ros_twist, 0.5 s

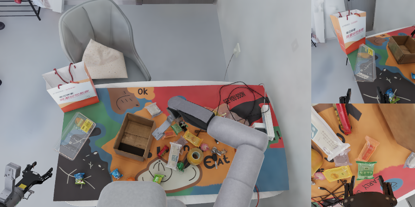R 468 -175 57, 10 -14 -99, 81 58 0, 65. L 253 434 167, 74 -29 -60, -38 -92 -2, 70. Camera 47 -30 1237, 42 -2 -91, -4 -100 1

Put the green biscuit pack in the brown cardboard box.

right_twist: {linear: {x: 0.008, y: -0.010, z: -0.033}, angular: {x: 0.01, y: -0.03, z: -0.06}}
right_gripper: {position: 0.065}
left_twist: {linear: {x: 0.000, y: 0.000, z: 0.000}, angular: {x: 0.00, y: 0.00, z: 0.00}}
left_gripper: {position: 0.070}
